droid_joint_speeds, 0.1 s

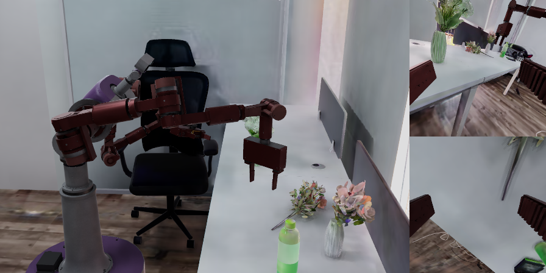R joints 59 84 -21 -33 114 91 -28, 809 -254 152, 0 0 -100, 79 -61 0, 92. L joints 49 91 -113 -119 -85 72 49, 528 341 106, 67 -74 4, -72 -63 29, 92. Base. Camera 704 -1825 902, -7 94 -34, 100 7 0

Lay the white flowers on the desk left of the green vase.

[0.00, 0.00, 0.00, 0.00, 0.00, 0.00, 0.00, 0.00, 0.00, 0.00, 0.00, 0.00, 0.00, 0.00, 0.00, 0.00, 0.048, 0.012, 0.00]
